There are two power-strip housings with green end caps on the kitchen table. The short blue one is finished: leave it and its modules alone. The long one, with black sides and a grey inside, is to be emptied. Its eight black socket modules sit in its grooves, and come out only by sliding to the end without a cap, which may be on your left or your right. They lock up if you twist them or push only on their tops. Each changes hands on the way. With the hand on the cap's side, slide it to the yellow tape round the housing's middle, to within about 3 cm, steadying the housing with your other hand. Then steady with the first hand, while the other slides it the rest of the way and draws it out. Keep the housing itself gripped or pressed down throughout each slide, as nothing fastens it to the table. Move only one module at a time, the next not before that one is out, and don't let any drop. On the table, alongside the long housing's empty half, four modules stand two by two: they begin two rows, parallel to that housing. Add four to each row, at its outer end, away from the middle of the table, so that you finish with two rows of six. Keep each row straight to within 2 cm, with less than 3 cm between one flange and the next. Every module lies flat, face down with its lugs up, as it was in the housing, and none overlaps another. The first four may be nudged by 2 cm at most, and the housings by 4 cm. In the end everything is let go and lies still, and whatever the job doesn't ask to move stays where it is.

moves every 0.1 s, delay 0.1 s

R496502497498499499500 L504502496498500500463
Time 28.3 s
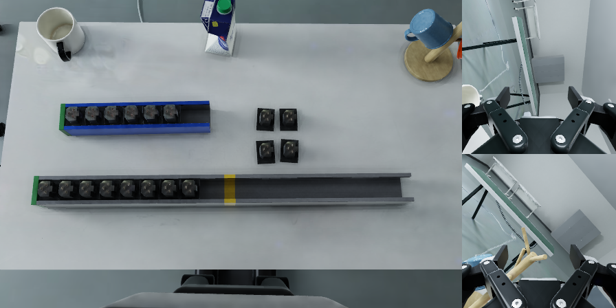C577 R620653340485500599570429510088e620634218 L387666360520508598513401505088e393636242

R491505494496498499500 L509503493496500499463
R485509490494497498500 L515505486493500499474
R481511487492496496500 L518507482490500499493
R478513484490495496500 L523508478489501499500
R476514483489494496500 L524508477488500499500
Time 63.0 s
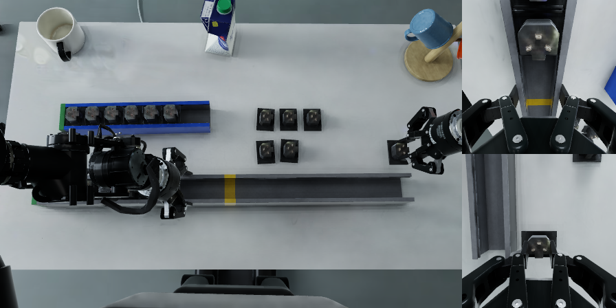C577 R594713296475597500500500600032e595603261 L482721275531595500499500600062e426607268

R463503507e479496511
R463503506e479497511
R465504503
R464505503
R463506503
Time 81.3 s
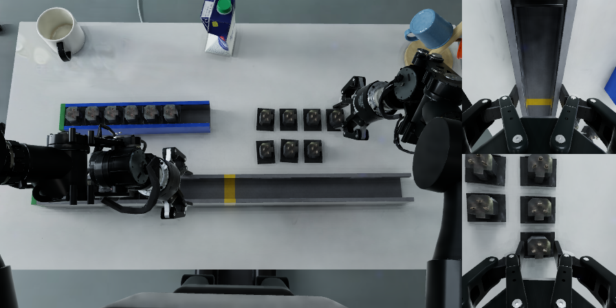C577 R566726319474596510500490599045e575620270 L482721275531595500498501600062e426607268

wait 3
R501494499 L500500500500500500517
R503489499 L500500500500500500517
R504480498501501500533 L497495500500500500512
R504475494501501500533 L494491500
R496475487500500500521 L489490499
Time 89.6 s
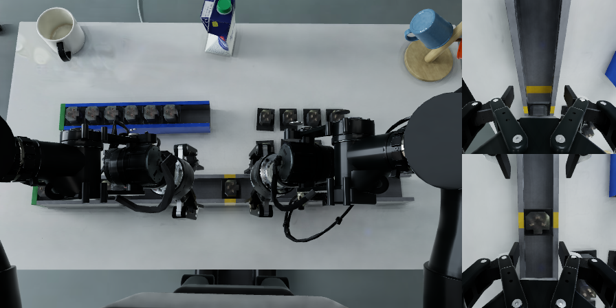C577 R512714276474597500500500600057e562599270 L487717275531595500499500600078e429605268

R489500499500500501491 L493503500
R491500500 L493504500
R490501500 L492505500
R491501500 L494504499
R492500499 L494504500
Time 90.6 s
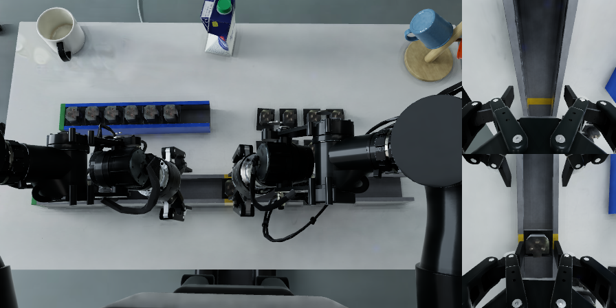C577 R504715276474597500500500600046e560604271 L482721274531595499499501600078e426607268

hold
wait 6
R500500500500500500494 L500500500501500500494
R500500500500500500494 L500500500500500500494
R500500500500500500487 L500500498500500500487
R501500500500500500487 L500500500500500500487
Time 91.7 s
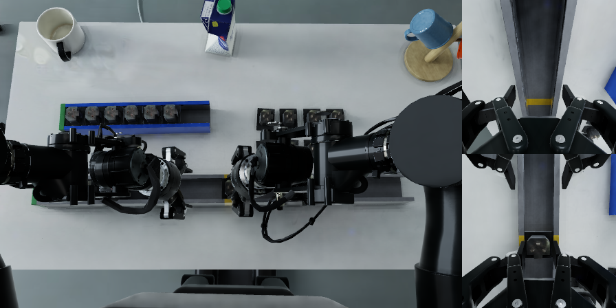C577 R504715276474597500500500600039e560604271 L482721275531595500499500600072e426607268

R505500500500500500487 L500500499500500500487
R508499500500500500491 L500500500500500500490
R517499501500501500494 L500500500500500500491
R522499502500501500494 L500500500500500500494
R530500502500500500504 L500500500500500500494
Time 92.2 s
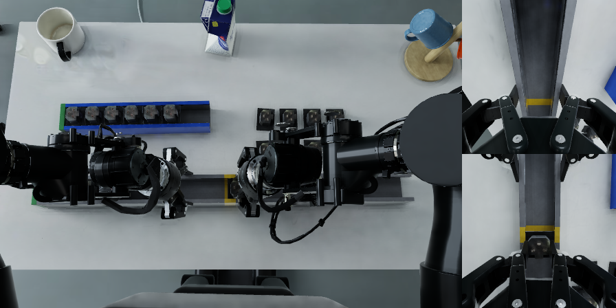C577 R509714276474597500500500600032e564603271 L482721275531595500499500600062e426607268

R535500501 L500500500500500500504
R536500501
R536499501
R537499500e531497492
R535499500e530498491
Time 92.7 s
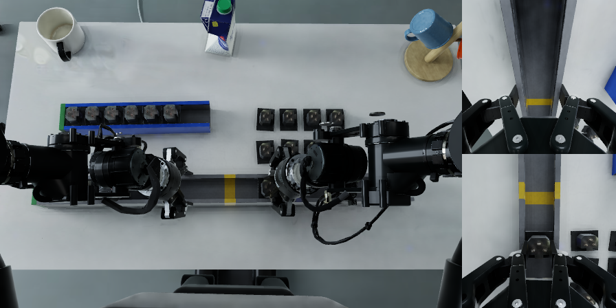C577 R526714276474596500499500600032e575600268 L482721275531595500499500600062e426607268

R535500500
R535500500
R536500500
R535500501
R536500501
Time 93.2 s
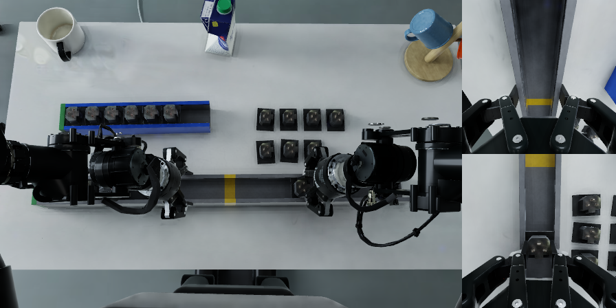C577 R543714276474596500499500600032e588598263 L482721275531595500499500600062e426607268

R536500501
R536499501
R536499501e523499484
R537500501e523501483
R536500501
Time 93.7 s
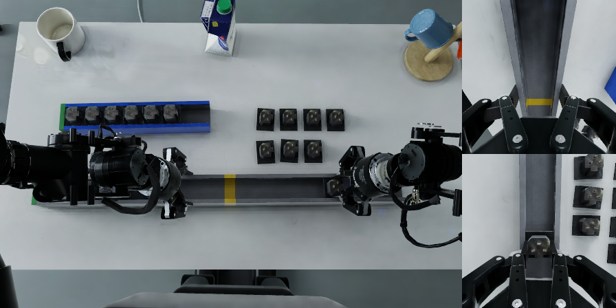C577 R561714276474596500499500600032e598596257 L482721275531595500499500600062e426607268

R536500500
R537500500
R537500501
R537500501
R537501501
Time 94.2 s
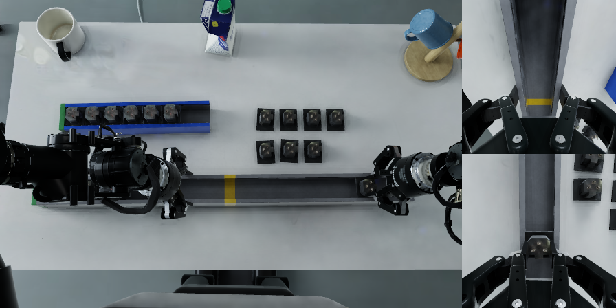C577 R579714276473596500499500600032e606596250 L482721275531595500499501600063e426607268

R538501500
R538500500
R537500499
R537501500
R538501500
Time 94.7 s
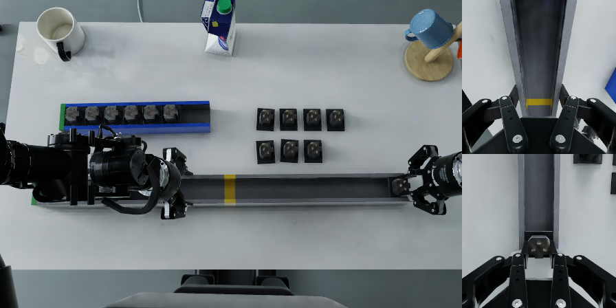C577 R596714277473596500499500600032e610598246 L482721275531595500499501600063e426607268

R533500499
R529500498e499504503
R523500501e496504507
R519499505
R512498512
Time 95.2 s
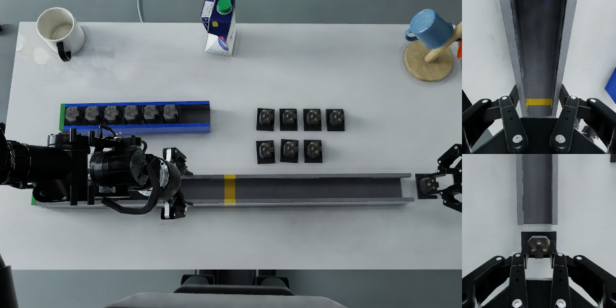C577 R611714277473596500500500600032e610601247 L482721275531595500499501600063e426607268

R508496518
R500496526
R494497529e478509524
R484499527e472505527
R481501521499498498500
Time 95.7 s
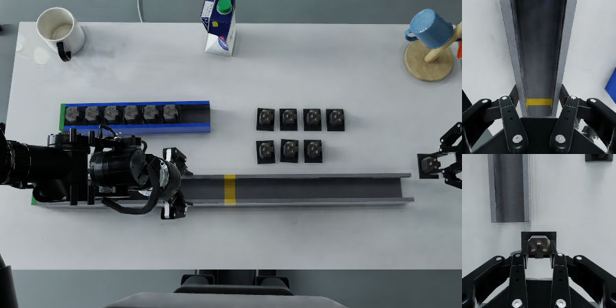C577 R610712290473596501501500600032e603605255 L482721275531595500499501600063e426607268

R474501516
R472502513
R469503511
R468503510
R467504508
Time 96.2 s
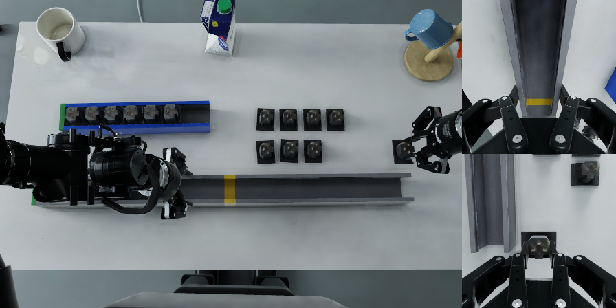C577 R597713297474597500500500600032e594604262 L482721275531595500499501600063e426607268

R467504507
R467505505
R467507504
R467509502
R468509501
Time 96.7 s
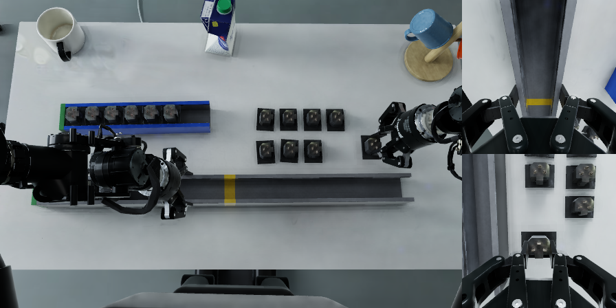C577 R581717300474597500500500600032e587604265 L482721275531595500499501600063e426607268

R480505500
R484507500
R484509501
R482510499
R489507499
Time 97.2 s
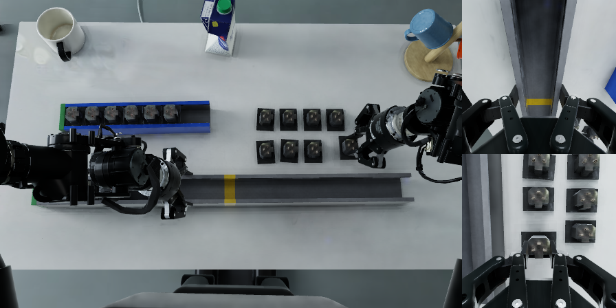C577 R570721300474597500500500600032e582605268 L482721275531595500499501600063e426607268

R493507499
R495508500
R495508500
R496508500e492506503
R496507500e492506503
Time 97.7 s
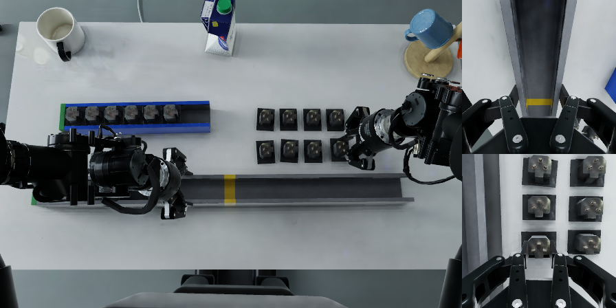C577 R567724300474596500500500600032e580608269 L482721275531595500499501600063e426607268

R499505499
R500505500
R500506500
R499504500500500500514
R499502500500500500514
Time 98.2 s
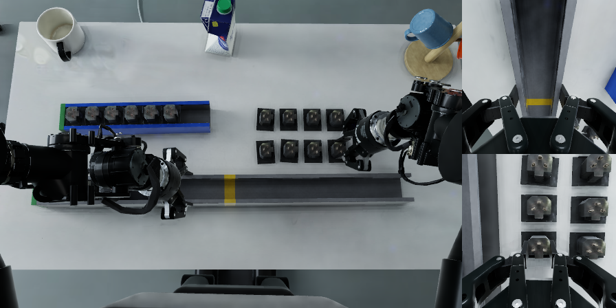C577 R566727300474597500500500600034e578611269 L482721275531595500499501600062e426607268

R499501500500500500510
hold
hold
hold
R501494500 L500500500500500500516
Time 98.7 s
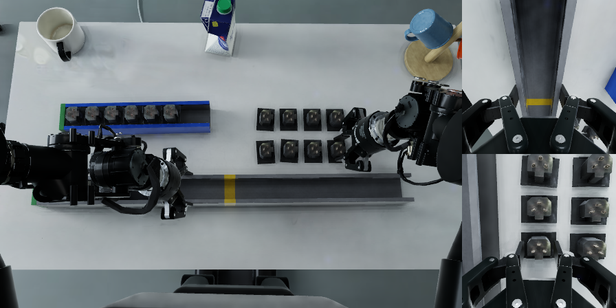C577 R566727300474597500500500600045e578610269 L482721275531595500499501600062e426607268

R503488500 L500500500500500500516
R504479498500500500533 L495492499500500500512
R503474495500500500533 L490485500
R493474491500500500521 L480487500
R484477486500500500505 L474491500
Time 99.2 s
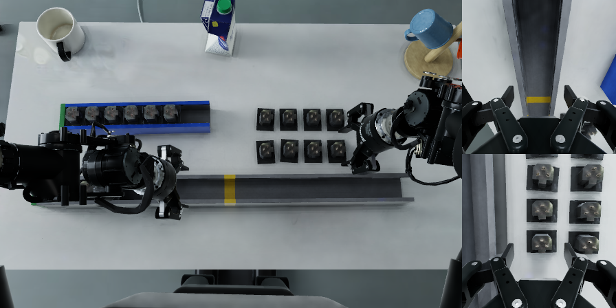C577 R565719298474596500500500600075e578603268 L479718275531595500499500600078e423604267

R476483483 L472495498499499500494
R473489483 L472497499499499500494
R469493482 L471498498500500500487
R469494481 L472498499500500500487
R470496480 L472499498499499500487
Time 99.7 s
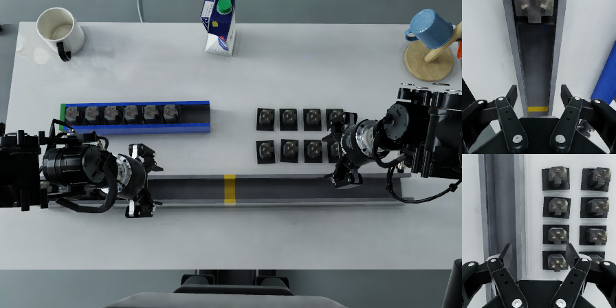C577 R553713290474597500500500600078e573593267 L465716275531595501499500600066e414600262

R470497480 L472500499499499500487
R470499479e493496500 L471500499500499500487
R470500480e493499500 L471500500500500500492e480499487
R481500487 L483500500
R485503490 L486500500
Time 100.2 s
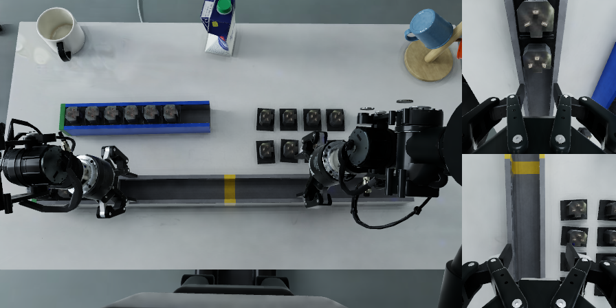C577 R538712280474596500500500600078e568590267 L452716275531595500499500600047e406599257

R483505492 L485500498
R481506489 L482501499
R489504493 L489500500
R493505495 L491500499
R494507498e504510503 L491500499
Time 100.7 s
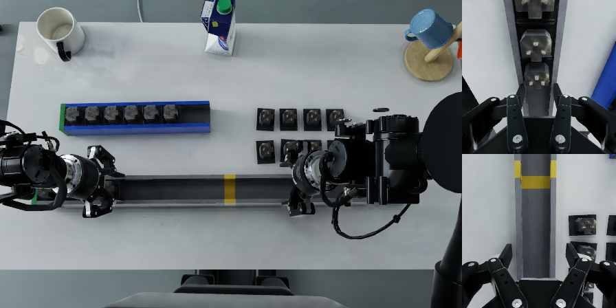C577 R531714277474596500500500600078e564592268 L445716275531595500499500600047e403598254

R493508498e505511503 L491500499
R494506500 L492500499
R495506499 L493500499
R497504499 L495500500
R498505499 L495500499
